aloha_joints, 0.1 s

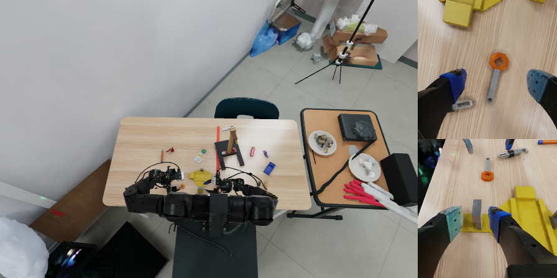R joints 21 22 -70 59 3 33 29, 186 70 68, 0 94 -34, 100 0 0, 26. L joints -23 -66 65 78 -14 -41 -6, 204 216 55, 10 -49 -86, -98 -19 0, 62. Camera -160 24 1328, 46 2 -89, 4 -100 0
[-0.402, -1.159, 1.143, 1.363, -0.246, -0.711, -0.112, 0.66, 0.375, 0.380, -1.214, 1.028, 0.047, 0.570, 0.514, 0.27]

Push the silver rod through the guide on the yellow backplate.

[-0.427, -1.158, 1.188, 1.360, -0.254, -0.701, -0.108, 0.67, 0.375, 0.380, -1.214, 1.028, 0.047, 0.570, 0.513, 0.28]
